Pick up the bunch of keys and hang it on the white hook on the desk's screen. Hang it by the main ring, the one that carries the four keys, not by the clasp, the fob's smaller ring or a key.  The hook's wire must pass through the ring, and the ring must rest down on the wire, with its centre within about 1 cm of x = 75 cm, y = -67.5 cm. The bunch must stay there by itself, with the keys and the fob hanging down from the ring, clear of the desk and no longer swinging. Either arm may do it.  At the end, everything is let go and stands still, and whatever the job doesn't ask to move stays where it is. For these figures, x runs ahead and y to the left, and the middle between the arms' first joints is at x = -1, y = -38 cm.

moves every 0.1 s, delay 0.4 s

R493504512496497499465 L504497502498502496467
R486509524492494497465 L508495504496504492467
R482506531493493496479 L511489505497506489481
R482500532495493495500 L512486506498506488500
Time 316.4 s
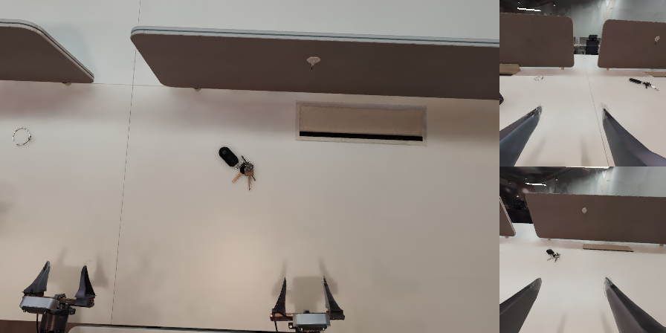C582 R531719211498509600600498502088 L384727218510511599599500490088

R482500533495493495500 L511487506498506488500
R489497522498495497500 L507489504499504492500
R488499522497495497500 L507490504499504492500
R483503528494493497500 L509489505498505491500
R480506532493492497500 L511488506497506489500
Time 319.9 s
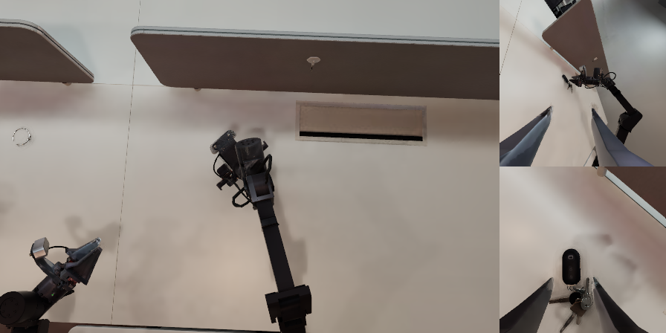C582 R486751289467586539575498566054 L413711231569511571542413473057

R498498497 L506490503499503494500
R498498497 L504492502500502496500
R498498498 L502494500
R498497498 L501495500
R498496498 L500496500
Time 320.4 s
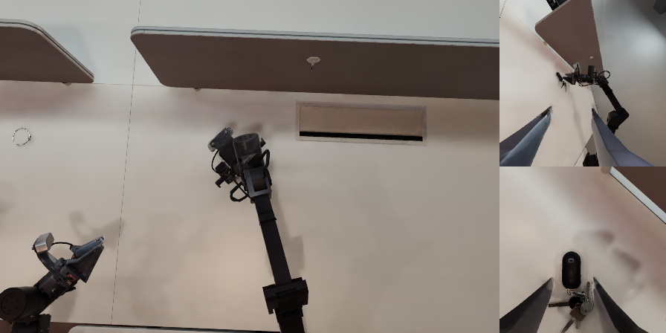C582 R485752289467587537574499567054 L416709233573508568534409475057

R498497498 L500496500
R498497498 L500496500
R498497498 L500496500
R499497498 L500496500
R499497499 L500496500
R499497499 L500496500
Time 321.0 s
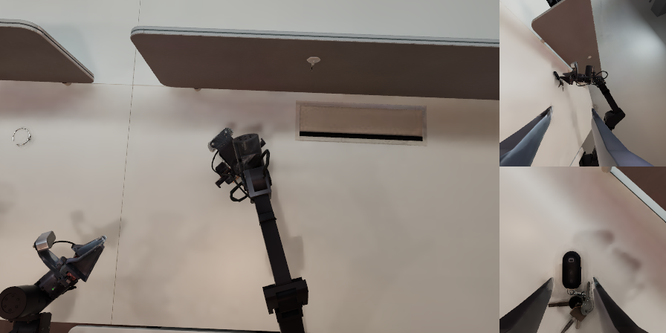C582 R485752289467587537574500568054 L416709233574507567532409475057

R500497499 L500496500
R499497500 L500496500
R499497500 L500496500
R500497500 L500497500
R500498499 L500498500
R499498499
R500498500
R499497500
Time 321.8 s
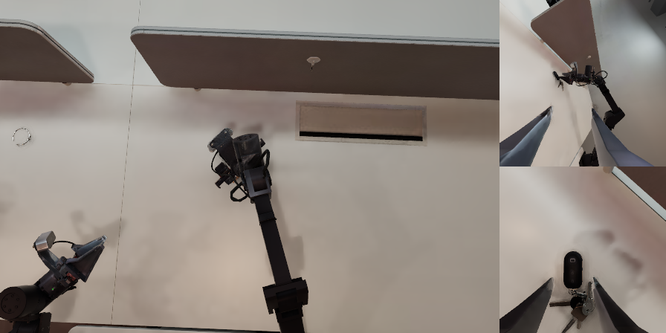C582 R485752289466587536573500568054 L416708233574507567532409474057

R499497500
R500497500
R500497500
R499498500
R500498500
R499498500
R499497500
R497503502
R494509504
R492514505499499500500
R492514505
R494510503
R496508502
R497506502500499500500
R496506503
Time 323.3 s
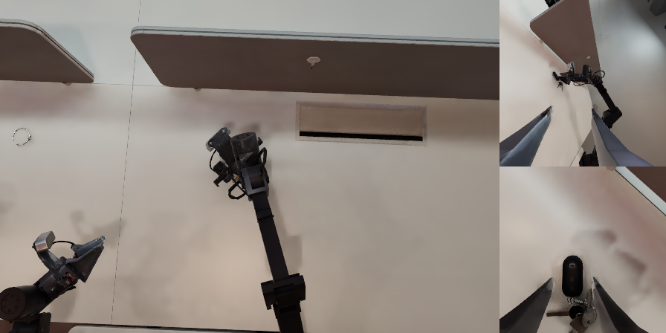C582 R483756290466587536573501569054 L416708233574506567532409474057

R496505504
R495506503
R496505502
R498502502
R499500502
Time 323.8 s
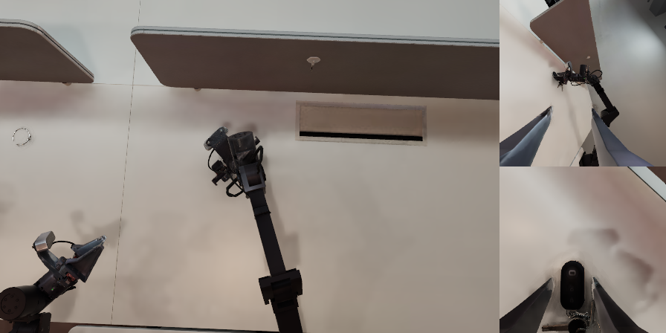C582 R481759291466587535572501569054 L416708233574506567532409474057

R500500501500500501460
R500500500500500501460
R500500500500500501460
R500501500500500500465
R500501500500500500465
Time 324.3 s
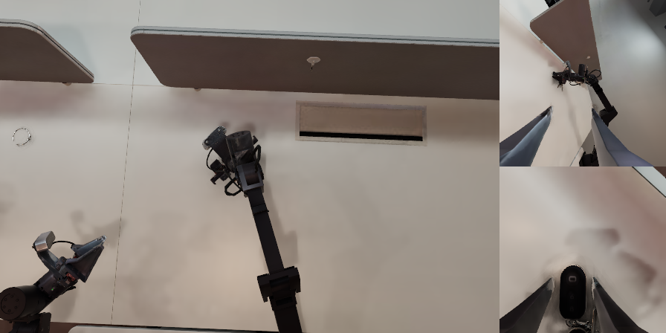C582 R480760292465587535572501570040 L416708233574506567532409474057

R500500500500500500465
hold
hold
hold
hold
